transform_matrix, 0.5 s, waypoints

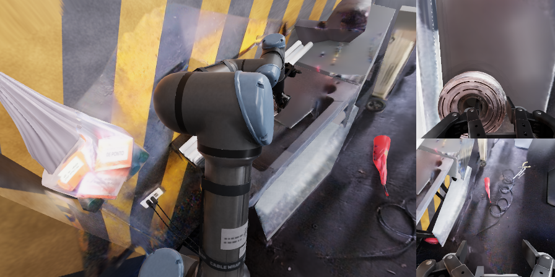R 376 -311 396, 46 -2 -89, 1 -100 3, 88. L 735 249 30, -1 -1 -100, -26 -97 1, 44. Camera 72 8 736, 44 48 -76, 49 -84 -24
right matrix: 0.886 0.013 0.463 0.376 0.024 -1.000 -0.018 -0.311 0.463 0.027 -0.886 0.396; gripper: 0.088
left matrix: 0.965 -0.261 -0.007 0.735 -0.261 -0.965 -0.009 0.249 -0.004 0.010 -1.000 0.030; gripper: 0.044

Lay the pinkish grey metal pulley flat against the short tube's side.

left matrix: 0.966 -0.260 -0.004 0.743 -0.260 -0.966 -0.006 0.282 -0.002 0.007 -1.000 0.030; gripper: 0.004
